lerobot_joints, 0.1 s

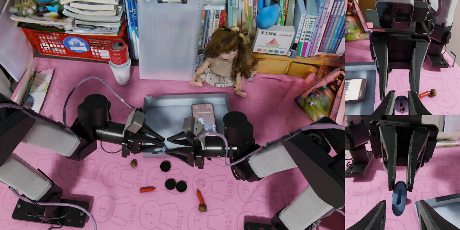R joints 40 90 20 55 -50 -9, 177 3 140, 0 98 -17, 100 0 -4, 33. L joints -31 84 16 53 61 6, 176 35 156, -4 -99 -12, -99 3 11, 13. Camera -213 -49 834, 58 7 -81, 12 -99 0
{"right_j1.pos": 39.7, "right_j2.pos": 90.2, "right_j3.pos": 20.0, "right_j4.pos": 54.8, "right_j5.pos": -49.5, "right_j6.pos": -9.5, "right_grip.pos": 37, "left_j1.pos": -30.5, "left_j2.pos": 83.8, "left_j3.pos": 16.4, "left_j4.pos": 53.3, "left_j5.pos": 61.3, "left_j6.pos": 5.8, "left_grip.pos": 14}

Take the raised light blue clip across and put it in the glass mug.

{"right_j1.pos": 35.9, "right_j2.pos": 80.7, "right_j3.pos": 17.9, "right_j4.pos": 40.6, "right_j5.pos": -52.4, "right_j6.pos": -10.9, "right_grip.pos": 38, "left_j1.pos": -25.1, "left_j2.pos": 79.1, "left_j3.pos": 15.2, "left_j4.pos": 46.1, "left_j5.pos": 65.8, "left_j6.pos": 9.3, "left_grip.pos": 2}
